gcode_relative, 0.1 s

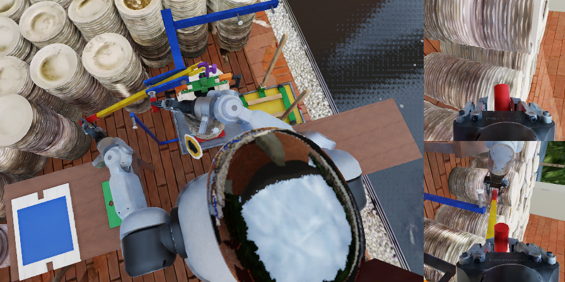R 430 167 657, 46 80 -37, 0 42 91, 24. L 522 503 484, 81 48 -34, 18 35 92, 38. Camera 50 58 1474, 22 -6 -97, -28 -96 0

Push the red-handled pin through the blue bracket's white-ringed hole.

T1 G91 G1 X3.6 Y-0.2 Z0.0 A0.0 B0.0 C0.0 S0.0
T2 G91 G1 X0.0 Y0.0 Z0.0 A0.1 B-0.1 C0.1 S33.1
